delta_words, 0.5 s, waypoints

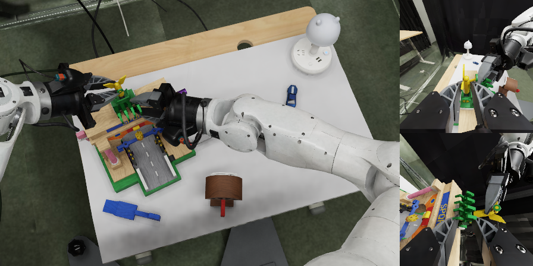R -135 920 379, -92 30 26, -19 -91 37, 25. L -183 877 395, 75 53 39, 45 1 -89, 15. Camera 1230, 0 95 32, 100 0 0

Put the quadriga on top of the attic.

R right 0 open 1 L right 1 down 8 tipaway 0 close 15
